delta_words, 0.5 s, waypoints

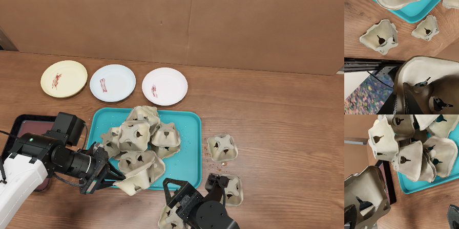R 20 641 127, -57 50 65, 47 85 -24, 85. L -120 649 157, 76 64 -12, 56 -53 64, 8. Camera 847, 2 88 47, 100 -2 0

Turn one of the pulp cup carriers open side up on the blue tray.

R right 5 down 58 near 28 tipnear 22 ccw 9 tipright 26 open 1 L left 41 down 30 near 9 tipaway 31 cw 23 tipleft 2 close 8
